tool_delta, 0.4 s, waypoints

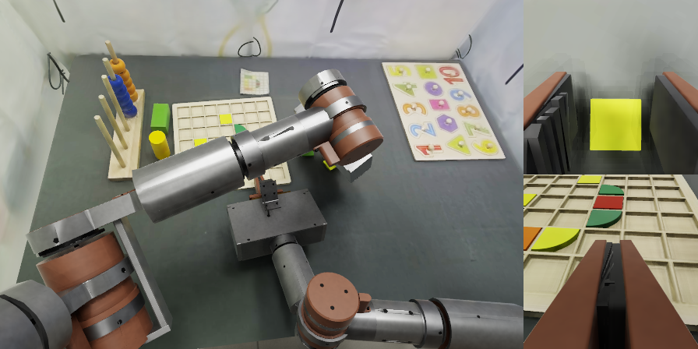R 43 535 265, -23 37 90, 97 0 25, 0. L 200 536 332, 36 90 25, 57 -1 -82, 31. Camera 564, 8 88 46, 100 -9 0

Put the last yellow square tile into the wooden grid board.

R498500500500499500500 L499500502500500500499
